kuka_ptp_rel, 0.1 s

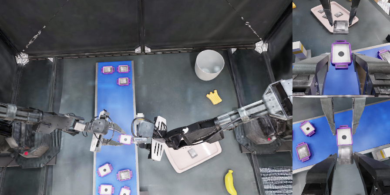R joints 12 7 23 -50 21 66, -38 36 132, 15 71 -68, 97 -23 -3, 28. L joints 6 -10 63 -141 24 155, -23 104 106, -20 -83 -52, -97 24 0, 37. Camera -238 21 1019, 39 -2 -92, -6 -100 0

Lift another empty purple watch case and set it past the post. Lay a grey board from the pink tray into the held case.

R: PTP_REL {A1 -0.74, A2 1.60, A3 -2.14, A4 2.54, A5 -0.25, A6 -3.35}
R: GRIP(22.0)
L: GRIP(26.3)
